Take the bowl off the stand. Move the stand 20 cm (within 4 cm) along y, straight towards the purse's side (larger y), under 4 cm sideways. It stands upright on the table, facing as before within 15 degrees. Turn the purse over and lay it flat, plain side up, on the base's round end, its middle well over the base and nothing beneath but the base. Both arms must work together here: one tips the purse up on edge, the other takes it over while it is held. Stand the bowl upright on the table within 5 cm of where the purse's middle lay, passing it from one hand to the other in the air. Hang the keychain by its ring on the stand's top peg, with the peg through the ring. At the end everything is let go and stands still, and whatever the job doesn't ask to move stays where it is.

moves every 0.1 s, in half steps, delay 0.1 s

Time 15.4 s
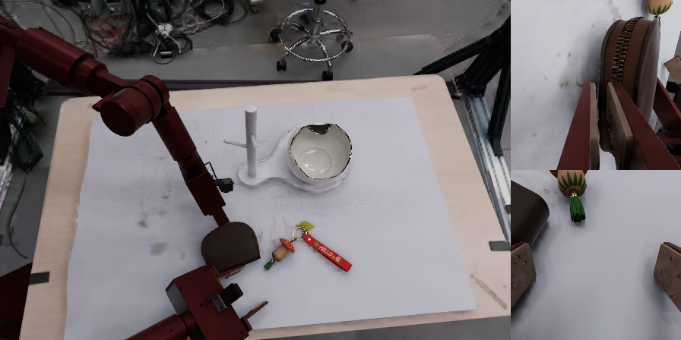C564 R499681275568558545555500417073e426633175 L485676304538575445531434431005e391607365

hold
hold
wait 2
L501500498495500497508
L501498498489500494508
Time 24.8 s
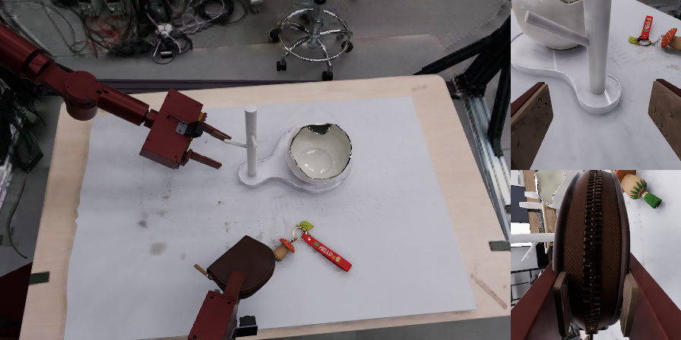C564 R495657274527543586491590458018e447627145 L485665339587543475473500404056e357615385

R499500497506498510490
R495502502
R492502502e494502503
R493502501e494502503
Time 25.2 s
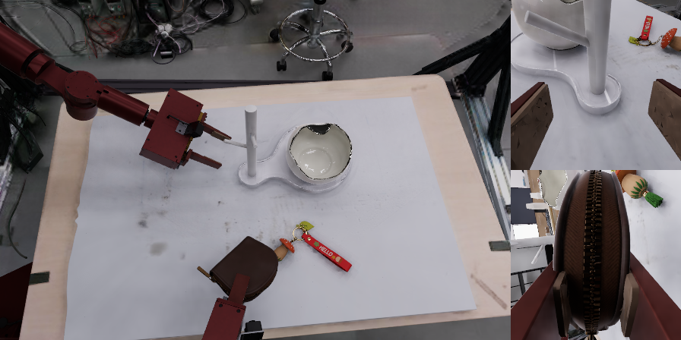C564 R495656274525540588489591461018e450625143 L485665339587543475473500404056e357615385

R492502502
R492502502
R496500500
hold
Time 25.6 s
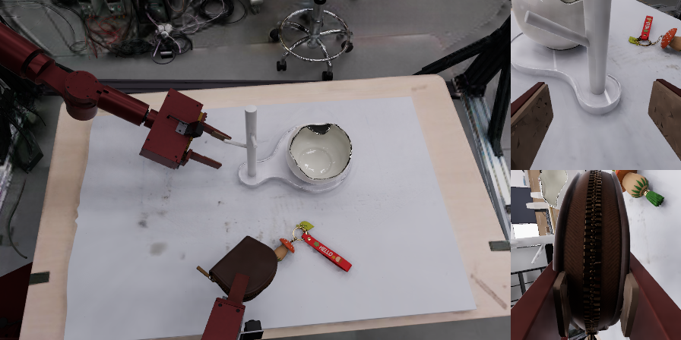C564 R494656274525541588489591461018e450626143 L485665339587543475473500404056e358615384

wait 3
L511504497
L521510495
L540520489
L553528485
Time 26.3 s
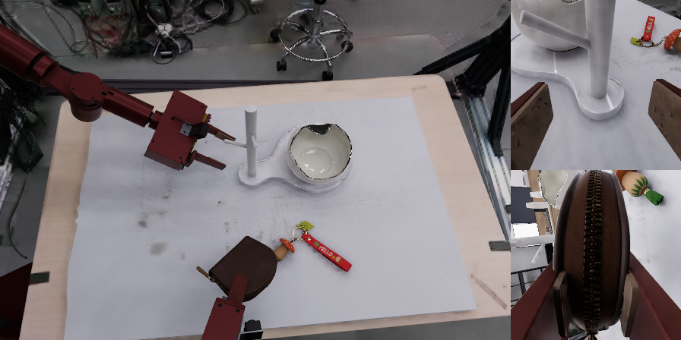C564 R494656274524541588488591461018e450626143 L490667339587542476473500404056e361617379

L551526482498500499490
L545522483498500499490
L534518484499500502491
L525510486499500502494
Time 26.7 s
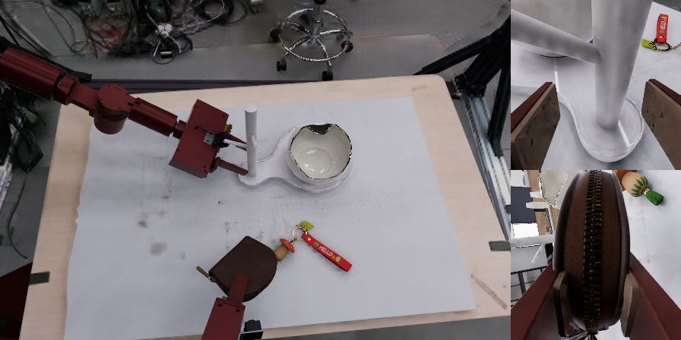C564 R494656274524541588488591461018e450626143 L499672336587542475473500404044e367621367

L514506496500500500464
L504500497498500499466
L500500500500500500489
L500500500500500500490
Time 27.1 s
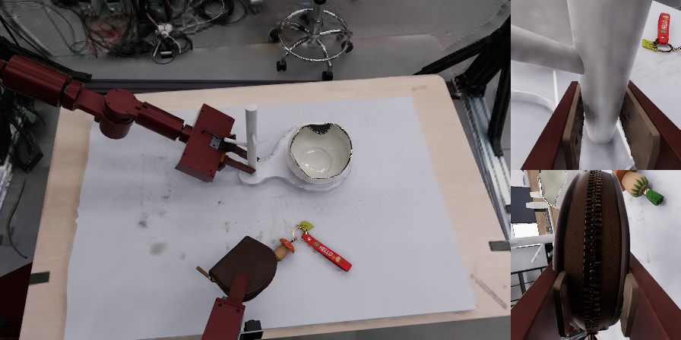C564 R494656274524541588488591461018e450626143 L501673335587542475473499404020e369621364

L500500500500500500490
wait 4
L489500499
L478498499
L462498500
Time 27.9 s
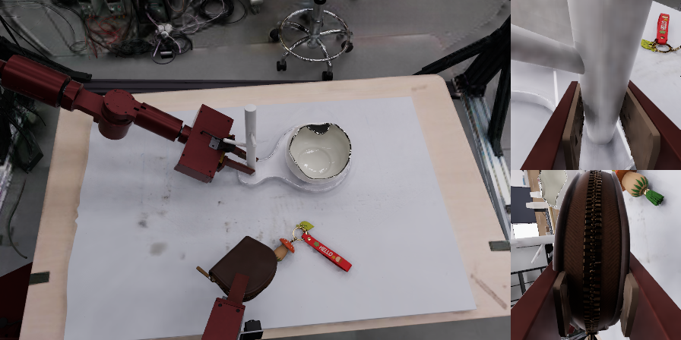C564 R494656274524541588488591461018e450626143 L498673335587542475473499404020e366621366

L451498499
L437500496
L426502494
L420502496
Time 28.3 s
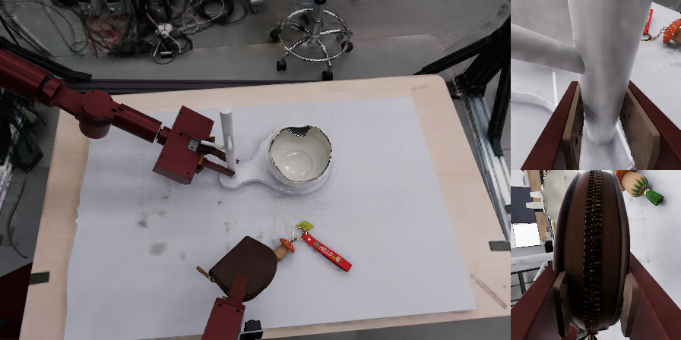C564 R494656274524541588488591461018e450626143 L486672333587542475472499404020e356622372

L420502496
L421502494
L421502494
L420502496
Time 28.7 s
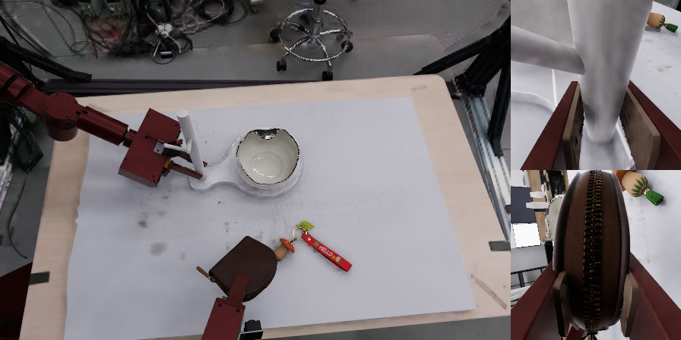C564 R494656274524541588488591461018e450626143 L469673332587542474472499404020e341622375

L420502496
L432502495
L444502495
L457502495
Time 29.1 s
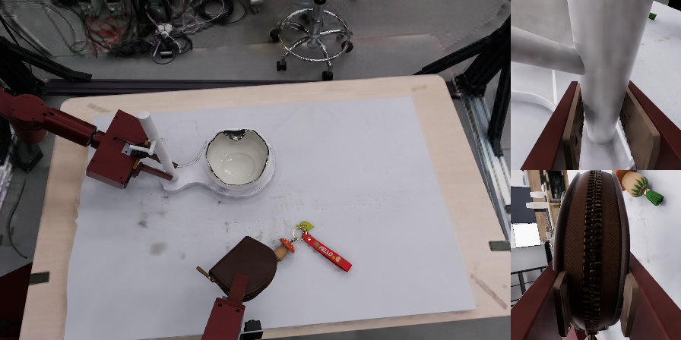C564 R494656274524541588488591461018e450626143 L455673332587542475473499404020e327622374

L468502496e460502477
L483502498e477502483
L495500497
hold
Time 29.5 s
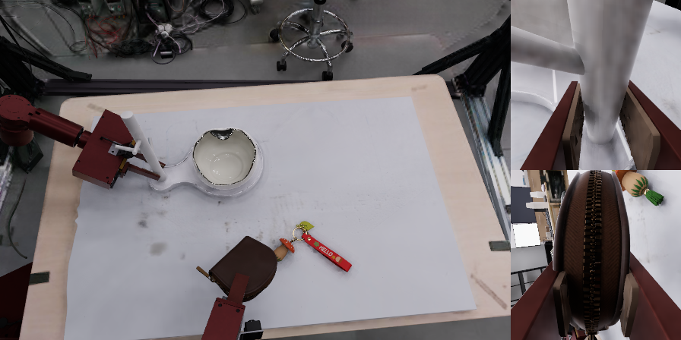C564 R494656274524541588488591461018e450626143 L451673332587542475473499404020e322622371

hold
hold
hold
L500500500501500498525
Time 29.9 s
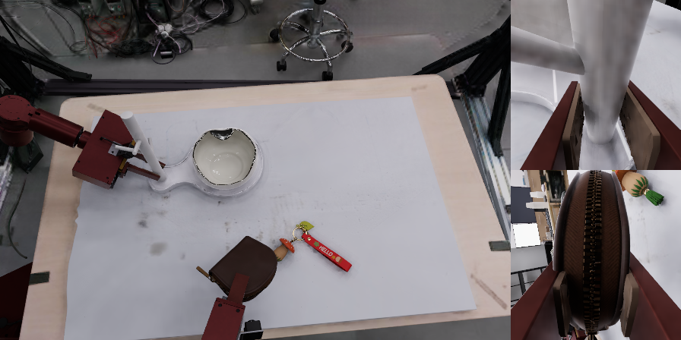C564 R494656274524541588488591461018e450626143 L451673332587542475473499404020e322622371

L500500500500500500525
L498500499500500500509e503498506
hold
hold
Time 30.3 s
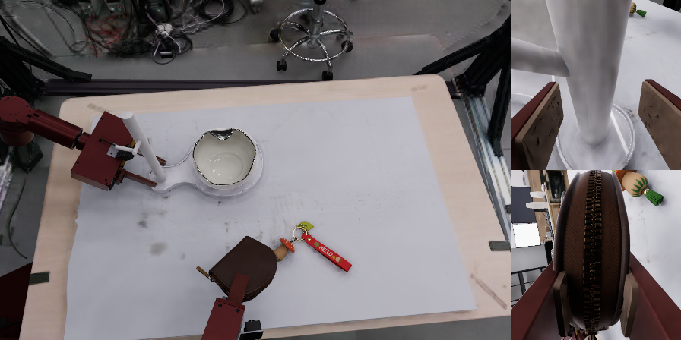C564 R494656274524541588488591461018e450626143 L451672331587542475472500404044e321622371

hold
L489496503
L477490506
L463476523499510506508
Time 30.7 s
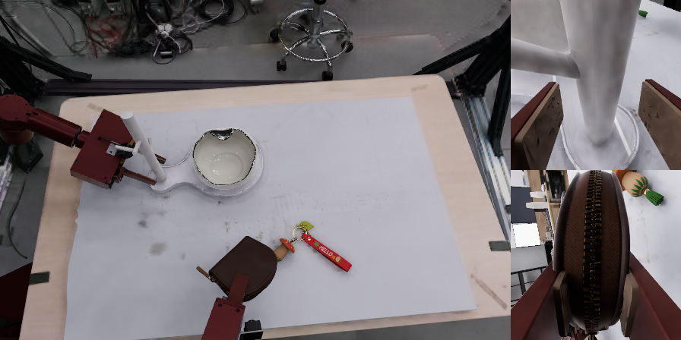C564 R494656274524541588488591461018e450626143 L449671332587542475472500404044e322618378

L453464541499518511508
L465456570499532520500e541380669
L477452581495546527500e577346675
L503442583499544527500
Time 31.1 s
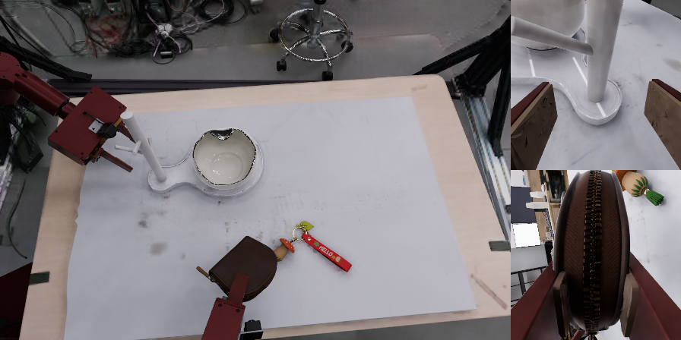C564 R494656274524541588488591461018e450626143 L440663342572552453451489413052e329599402

L517444566507544524500
L545440542515538524494
L563442518519532524494e655376528
L583442492527530521500e676374497
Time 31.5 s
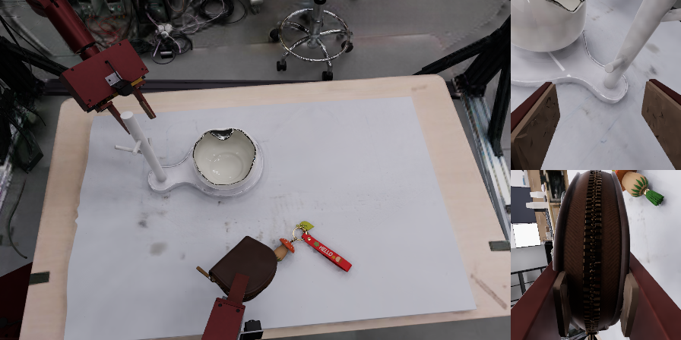C564 R494656274524541588488591461018e450626143 L446653350544567441431483430047e356572416

L598442478530526520500
L602448466534526518500
L600454461534524521500
L585468455533520522494
